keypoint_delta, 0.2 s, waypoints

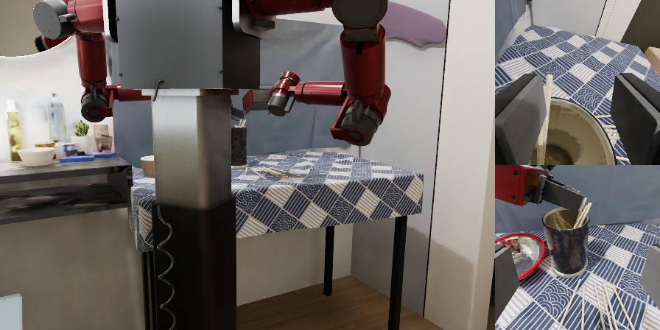R 35 58 1413, -32 34 88, 94 0 34, 78. L -36 88 1584, 88 37 29, 38 -19 -91, 41. Camera 295, 0 18 98, 100 0 0

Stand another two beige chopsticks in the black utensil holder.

R500500500504500501495500498 L505487490503485496508499484
